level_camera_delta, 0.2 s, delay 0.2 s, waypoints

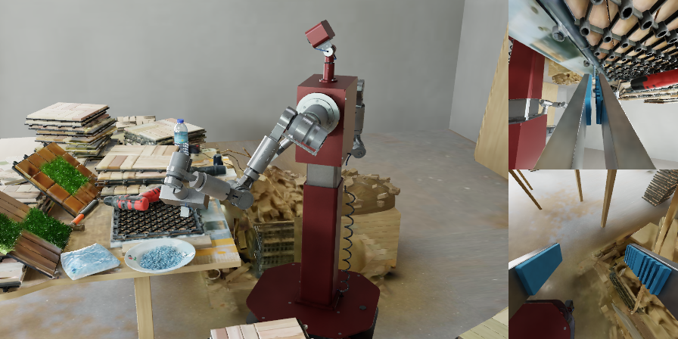R 13 922 2546, -68 70 24, 35 2 94, 74. L -214 770 1743, 8 60 80, -98 -8 16, 4. Base. Camera 868, 0 34 94, 100 0 0

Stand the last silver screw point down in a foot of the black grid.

R500500501500500500500 L506509510504493492496 B500500500
